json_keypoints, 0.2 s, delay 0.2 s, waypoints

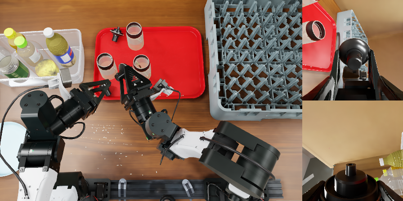R 312 86 231, 88 45 16, -1 35 -94, 55. L 264 141 252, 69 -67 -26, 1 -35 94, 49. Camera 18 5 889, 31 1 -95, -1 -100 -2
{"right": {"points": [206.6, 32.2, 211.7, 312.2, 73.4, 266.0, 311.7, 99.4, 195.9]}, "left": {"points": [181.2, 221.5, 283.7, 264.8, 128.7, 284.8, 263.9, 152.9, 220.0]}}

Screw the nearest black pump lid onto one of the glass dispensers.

{"right": {"points": [208.3, 34.3, 208.2, 314.6, 81.4, 242.3, 314.3, 93.0, 210.5]}, "left": {"points": [180.9, 221.3, 283.5, 264.6, 128.8, 284.2, 264.0, 153.1, 220.2]}}
